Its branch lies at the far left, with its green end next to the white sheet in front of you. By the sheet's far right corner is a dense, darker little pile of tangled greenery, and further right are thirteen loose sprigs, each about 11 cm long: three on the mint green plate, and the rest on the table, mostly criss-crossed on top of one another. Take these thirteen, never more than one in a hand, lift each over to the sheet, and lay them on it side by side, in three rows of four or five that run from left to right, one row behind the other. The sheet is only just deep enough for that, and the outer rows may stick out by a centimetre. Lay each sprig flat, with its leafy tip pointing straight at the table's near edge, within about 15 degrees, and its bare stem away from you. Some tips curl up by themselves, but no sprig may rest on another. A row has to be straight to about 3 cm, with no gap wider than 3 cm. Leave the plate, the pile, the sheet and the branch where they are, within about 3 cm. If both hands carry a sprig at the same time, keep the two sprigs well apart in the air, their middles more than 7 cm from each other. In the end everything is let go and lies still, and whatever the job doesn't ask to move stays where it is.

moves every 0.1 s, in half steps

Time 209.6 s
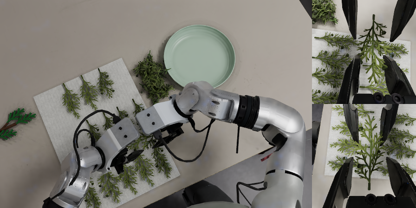C573 R494712293441573465450501587047e563675293 L490714290563569535549499413031e446684233

hold
R507496503
R513490505
R518480509 L491500494
R520472510 L482500491
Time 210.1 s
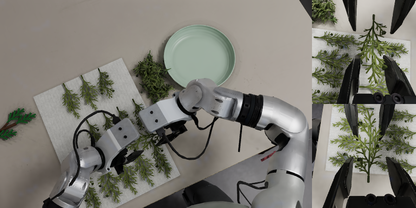C573 R496711294442574466450501587047e564674293 L490714290563569535549498413031e446684233

R521472513499504504500 L471498493502496501490
R522476515499508504500 L464494499502490501490
R525488523499520504500 L461496512502480501490
R526502526497528503500 L460496525501472498490
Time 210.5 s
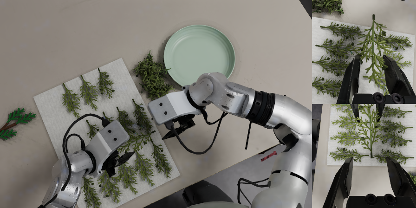C573 R501707298439573470457500590047e568672291 L483715290560569539555499417031e445683229

R533510535497540503500 L452498535501462496490
R536510540496544505500 L446502539501458496490
R541508544497546503500 L443502540501454496490
R539506543499546504500 L442500544501454496490
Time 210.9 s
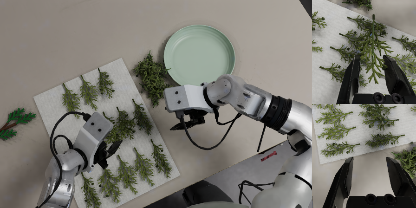C573 R507709305432572486481501598047e575673287 L475715296550568553574498433031e445684228

R545506544499548502500 L441500541501454496490
R546508542499546504500 L438500538501454498490
R545504539501544503500 L437500535503454499490
R542502536501542503500 L437500535501452498490
